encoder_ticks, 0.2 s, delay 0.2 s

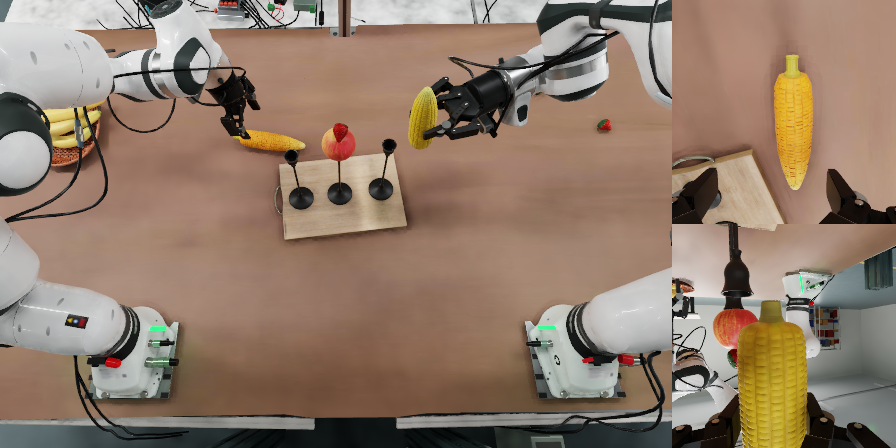R joints 8 5 6 -130 79 88 45, 375 -142 350, -41 91 -11, -91 -41 1, 53. L joints -10 18 -13 -119 -17 138 -89, 532 255 134, -6 -26 -96, 98 -20 -1, 89. Camera -102 16 1030, 36 2 -93, 0 -100 -2
2143,2109,2114,574,2950,3047,2562,53,1933,2254,1904,695,1850,3615,1038,89

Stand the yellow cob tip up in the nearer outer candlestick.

2166,2161,2138,614,3016,3056,2551,12,1898,2293,1928,729,1906,3628,967,89
